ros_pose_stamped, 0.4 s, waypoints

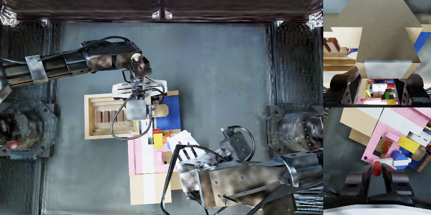R -76 -62 222, -1 0 -100, 87 50 -1, 16. L 69 56 96, -51 -5 -86, 8 -100 1, 46. Camera 0 1 699, 12 0 -99, 1 -100 0
right_pose: {position: {x: -0.0762, y: -0.0623, z: 0.2216}, orientation: {x: -0.499, y: -0.866, z: 0.002, w: 0.005}}
right_gripper: {position: 0.0160}
left_pose: {position: {x: 0.0688, y: 0.0555, z: 0.0961}, orientation: {x: 0.964, y: 0.038, z: -0.263, w: 0.015}}
left_gripper: {position: 0.0456}

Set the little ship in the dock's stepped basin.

right_pose: {position: {x: -0.0736, y: -0.0607, z: 0.2212}, orientation: {x: -0.499, y: -0.867, z: 0.004, w: 0.000}}
right_gripper: {position: 0.0000}
left_pose: {position: {x: 0.0625, y: 0.0667, z: 0.0953}, orientation: {x: 0.963, y: 0.037, z: -0.268, w: 0.013}}
left_gripper: {position: 0.0000}
